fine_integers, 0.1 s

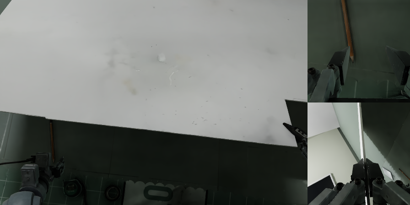R 264 -309 393, 76 56 -32, -44 9 -89, 4. L 277 387 68, 54 -5 -84, -10 -99 -1, 49. Camera 138 49 1199, 26 -2 -96, -9 -100 0
26387,-30856,39307,-15414,11482,-4033,371,27652,38748,6837,29873,-1536,8897,4937

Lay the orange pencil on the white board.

26389,-30866,39303,-15418,11485,-4038,0,29639,41085,6789,30127,342,9122,4200
